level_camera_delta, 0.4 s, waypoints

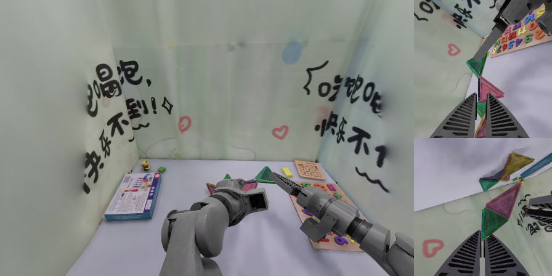R 244 422 457, -50 10 86, -81 -40 -42, 6. L 127 430 406, 43 51 75, 21 75 -63, 21. Base. Camera 584, 0 50 87, 100 0 0

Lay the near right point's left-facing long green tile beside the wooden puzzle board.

R499500500500500500494 L501497502501500500499 B500500500
